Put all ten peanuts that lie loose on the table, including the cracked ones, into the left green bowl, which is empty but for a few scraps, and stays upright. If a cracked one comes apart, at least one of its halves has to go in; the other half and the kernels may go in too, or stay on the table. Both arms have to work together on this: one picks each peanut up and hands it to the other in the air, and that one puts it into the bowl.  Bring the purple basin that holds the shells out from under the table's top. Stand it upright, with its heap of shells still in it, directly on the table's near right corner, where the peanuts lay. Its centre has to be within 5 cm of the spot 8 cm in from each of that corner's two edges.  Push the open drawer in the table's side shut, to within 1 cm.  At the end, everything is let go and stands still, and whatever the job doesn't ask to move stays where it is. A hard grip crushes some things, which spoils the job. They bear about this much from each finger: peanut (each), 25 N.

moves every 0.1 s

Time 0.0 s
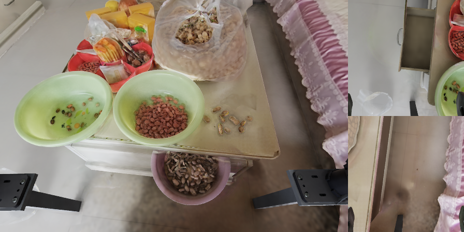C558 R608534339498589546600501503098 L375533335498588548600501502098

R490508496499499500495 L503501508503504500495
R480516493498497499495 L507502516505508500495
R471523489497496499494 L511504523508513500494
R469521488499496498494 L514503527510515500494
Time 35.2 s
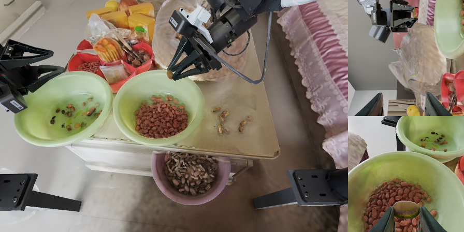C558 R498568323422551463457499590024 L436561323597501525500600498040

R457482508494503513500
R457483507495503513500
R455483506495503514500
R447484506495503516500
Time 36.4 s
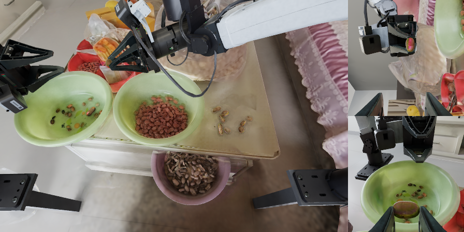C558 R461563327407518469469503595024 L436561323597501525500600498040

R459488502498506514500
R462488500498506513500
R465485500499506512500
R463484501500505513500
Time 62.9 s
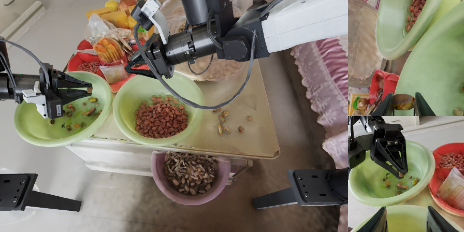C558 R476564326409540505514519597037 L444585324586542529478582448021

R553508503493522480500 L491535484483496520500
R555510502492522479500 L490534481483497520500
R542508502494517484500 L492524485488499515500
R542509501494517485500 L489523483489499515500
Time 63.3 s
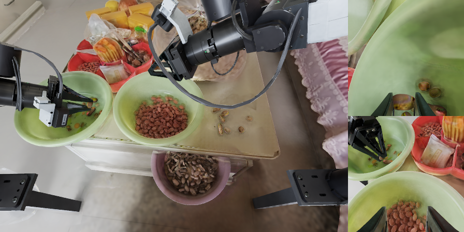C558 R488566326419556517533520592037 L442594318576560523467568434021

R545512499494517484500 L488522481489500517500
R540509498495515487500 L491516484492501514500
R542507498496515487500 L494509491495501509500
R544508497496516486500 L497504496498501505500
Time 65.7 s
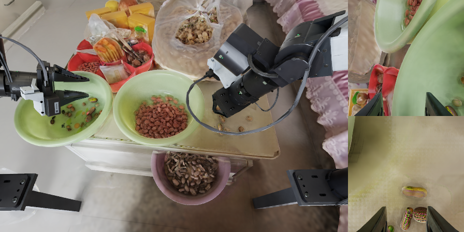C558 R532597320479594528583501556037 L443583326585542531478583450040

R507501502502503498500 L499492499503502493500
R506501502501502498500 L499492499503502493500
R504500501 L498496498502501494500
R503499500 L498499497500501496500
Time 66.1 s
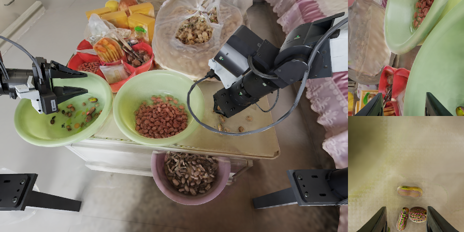C558 R533597321481594530584500555037 L443580326588536532481587454040

R502499500 L498502496498500497500
L498503496498500497500
L498503497498500497500
L498503496497500498500
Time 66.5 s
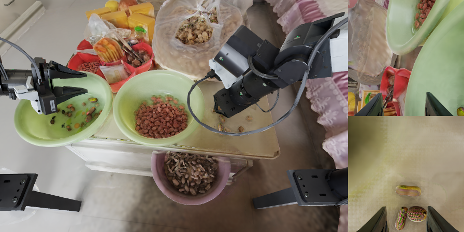C558 R533597321482594530584499555037 L443580326588535532482587455040

L499503497497500498500
L499503498
L499503499
hold
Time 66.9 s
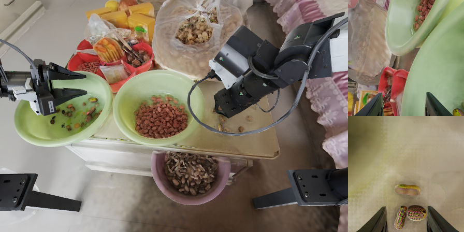C558 R533597321482594529584499555037 L442581326589534531483587453040

hold
hold
hold
R498506505 L499494501503501498500
R497512509 L498488503507501496500
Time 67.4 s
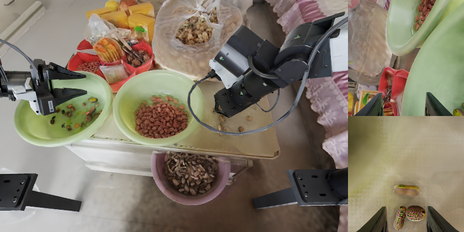C558 R534597321482594530584499554037 L442581326589534531484587453040

R496516510 L497479503512503493500
R495521507 L496473503516504491500
R495521503 L495467501519506489500
R494518503 L494465499521507489500
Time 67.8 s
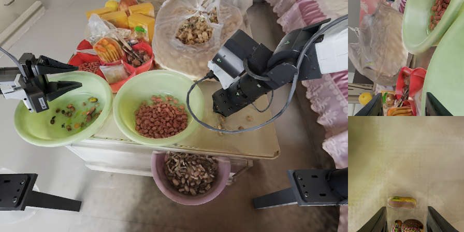C558 R533601324482594530585499553037 L440574327592521533491593466040

R494515503 L494465495522508490500
R495513503 L494466492523508492500
R496512501 L493469489523509493500
R497512500 L492470487524509494500
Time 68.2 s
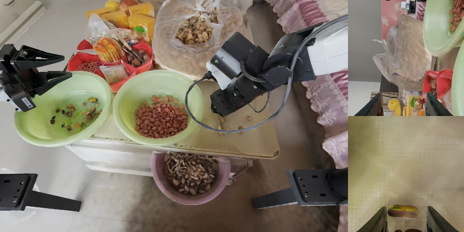C558 R532603325481593531585499553037 L437565326595506529498599486040

R497511499 L494478490518506496500
R498511498 L498486492511504498500
R498510498499498499495 L501492496506502499500
R498510498499498499495 L500496499
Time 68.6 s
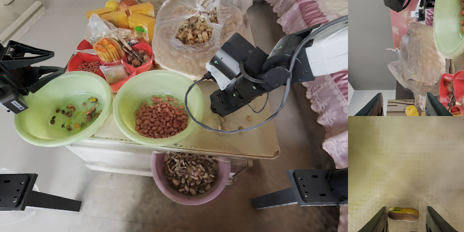C558 R532603325481593531585499553036 L436561323597501525500600498040

R499509498499498499494 L500498500
R499508498499498499494
R498504498499498500495
R498501499
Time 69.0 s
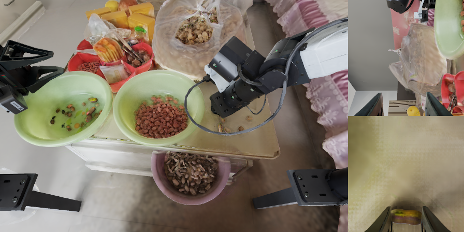C558 R532605325482593531584499554028 L436561323597500524500600499040

R499501498
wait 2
R501494499
R501487499
R501480498
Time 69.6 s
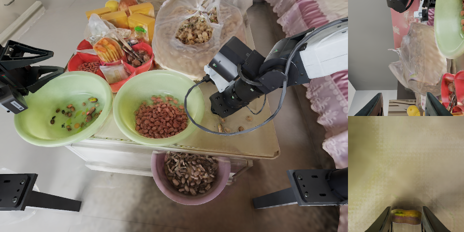C558 R532605325482594530584499555028 L436561323597500525500600499040

R501474498
R500469499
R498468501502501502500
R498471502502501502500
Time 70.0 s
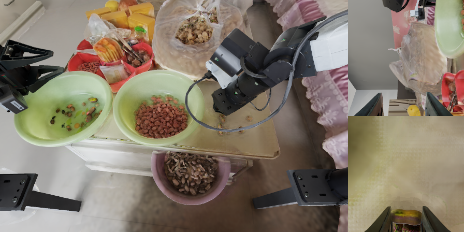C558 R533601324483594528584499555028 L436561323597500525500600499040

R499475502
R499476502
R498475502502501502500
R497474502503501503500
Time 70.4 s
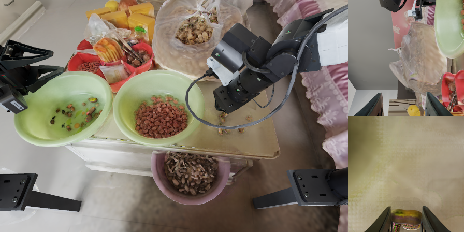C558 R533598323484595528584498555028 L436561323597500525500600499040

R496476503503501503500
R497479503503501503500
R497482503503501503500
R496482503503501503500
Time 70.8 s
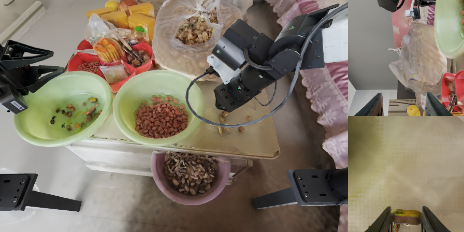C558 R533597323484595528584498555028 L436561323597500525500600499040

R496482503503501503500
R496483503503501503500
R496485504503501503500
R497491502
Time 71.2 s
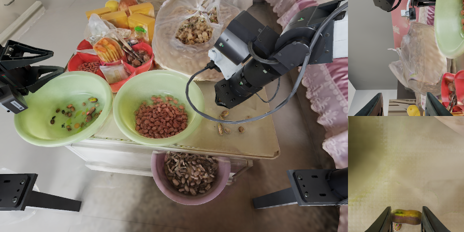C558 R532593324481594530584500555028 L436561323597500525500600499040

R500497501
hold
hold
hold
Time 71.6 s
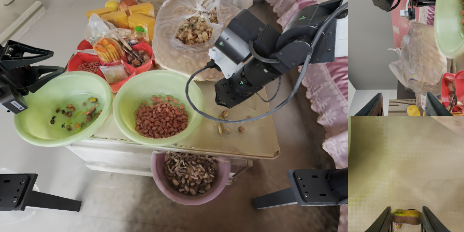C558 R532592324482594530584499554028 L436561323597500525500600499040

hold
hold
hold
R497486500501498502500
R494473500501497504500
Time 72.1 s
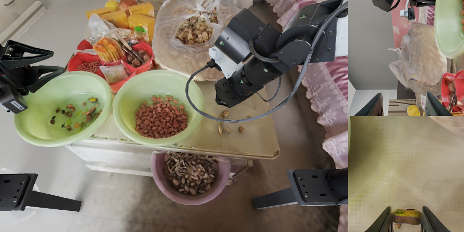C558 R532591324481593530584499554028 L436561323597500525500600499040

R485462501503493508500
R478459500504489511500
R478467498503487511500
R472474496502485511500
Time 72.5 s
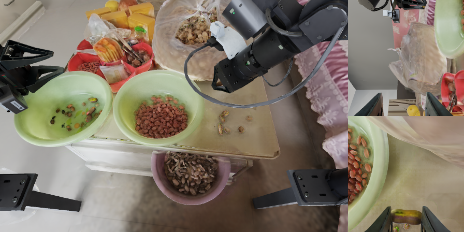C558 R527578326470589534580504559028 L436561323597500525500600499040

R465477497503483513500
R465480499503484513500
R458480501504483515500
R453480502505483516500
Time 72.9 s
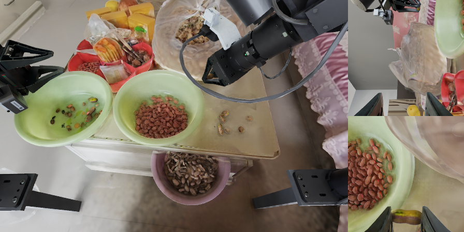C558 R519572326456584533572510569028 L436561323597500525500600499040

R457484502505484514500
R454488502505483515500
R451490502505482516500
R456491502504484514500
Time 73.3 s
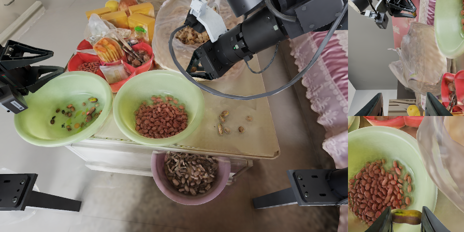C558 R509569327444577531562515577028 L436561323597500525500600499040

R452488502506483516500
R449486501507482518500
R456488500506484516500
R453489500506483517500
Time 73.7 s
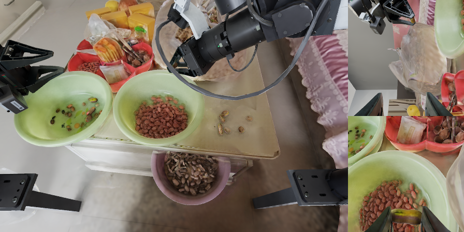C558 R497566329430567526549519585028 L436561323597500525500600499040

R450488500507481519500
R457489500506484516500
R455489499507483517500
R452487498508481519500
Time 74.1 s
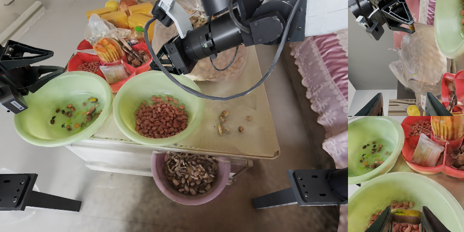C558 R486565330420556519536521591028 L436561323597500525500600499040

R446486498509478522500
R445488497510477523500
R447489494510477524500
R448487493511476525500
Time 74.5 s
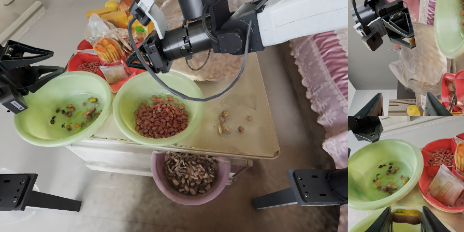C558 R471564331409540508517520597028 L436561323597500525500600499040

R450486491511476525500
R452486490511476525500
R455487487511476525500
R458490485511476525500
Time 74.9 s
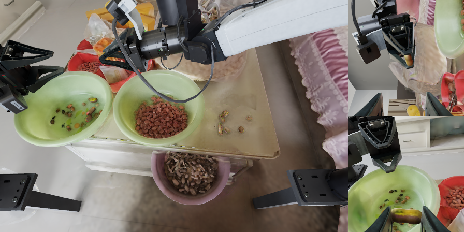C558 R456562331402519492495513599028 L436561323597500525500600499040

R461493483510479521500
R467496482508483516500
R474497483506486512500
R480500485504490508500 L505500502
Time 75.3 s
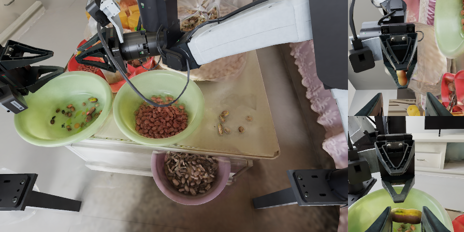C558 R446559329402506481481505598028 L436561323597500525500600499040

R484505489502493505500 L510500503
R491511492500495502500 L509500503
R495514494500496500500 L509499505
R498515495500496500500 L508498508
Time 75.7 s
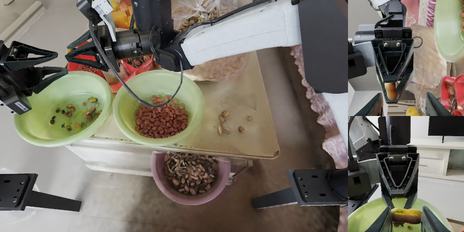C558 R443557327402502478478502598028 L439561323597501524500600498040

R498515496500497500500 L510498508
R498515496500497500500 L510498509
R498515496500497500500 L510496509
R498514496500497500500 L510494510
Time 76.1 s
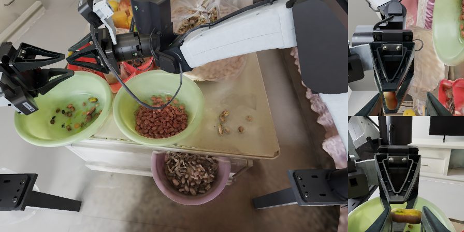C558 R442559326403502477477502597028 L441563323597502524499600496040

R499509497 L508493509503499500500
R500501498 L505493509503499500500
R500496499 L503494507503499500500
R500496500 L503496506
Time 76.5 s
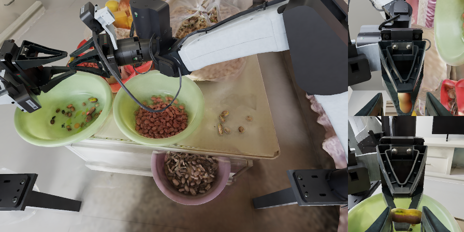C558 R442561326403502475475502597028 L442562324597501525500600497040

R500497500 L503496505
L503496505
L502497504
L501499503
